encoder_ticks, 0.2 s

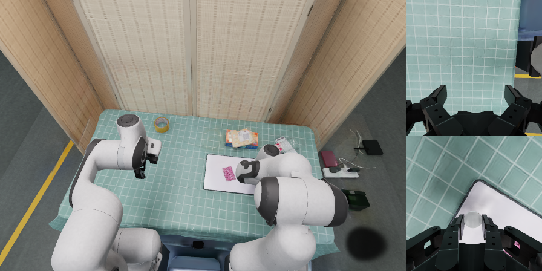R joints 2 6 -5 -154 3 159 99, 409 -274 63, -1 1 -100, -50 87 2, 26. L joints 7 -41 -6 -155 -3 111 49, 317 256 299, -5 1 -100, -100 0 5, 85. Camera -82 -18 1208, 55 3 -84, 10 -100 2
2067,2112,1996,298,2081,3856,3176,26,2129,1584,1985,287,2011,3316,2606,85

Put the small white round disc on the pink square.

2147,2166,2037,376,2059,3835,3317,0,2129,1584,1985,287,2011,3316,2606,85
